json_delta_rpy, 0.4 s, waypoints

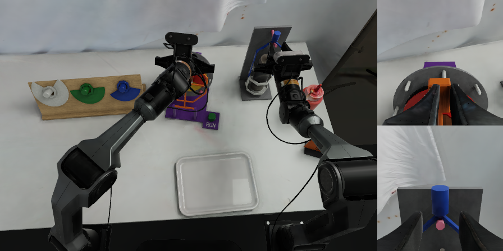R 518 -278 274, 100 2 -3, 2 -100 0, 34. L 497 -14 261, 79 -17 -59, -20 -98 1, 10. Camera -5 -8 871, 42 0 -91, -2 -100 -1

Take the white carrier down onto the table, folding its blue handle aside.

{"right": {"rotation": {"roll": 0.0, "pitch": 0.0, "yaw": -0.1}}, "left": {"position": {"x": -18.0, "y": 7.9, "z": 8.3}, "rotation": {"roll": 0.4, "pitch": 0.6, "yaw": 0.3}, "grip": 0.46}}
